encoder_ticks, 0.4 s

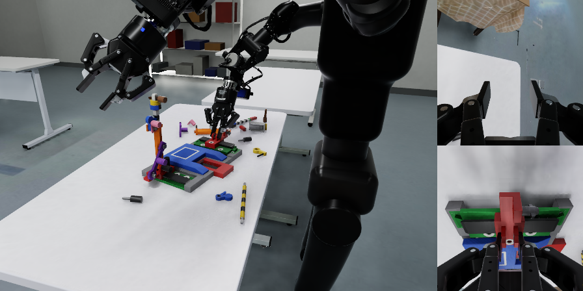R joints 79 -9 -30 52 80 -11 -35, 418 -45 63, 6 51 -86, -98 18 4, 23. L joints -135 19 90 -91 -82 24 9, 445 474 323, 44 59 -67, 79 10 60, 49. Camera 28 912 470, 34 -85 -40, -93 -37 0
2944,1944,1712,2640,2963,1922,1647,23,514,2262,3072,1012,1114,2325,2145,49

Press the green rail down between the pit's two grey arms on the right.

2939,1949,1711,2633,2962,1925,1647,13,514,2262,3072,1012,1114,2325,2145,50
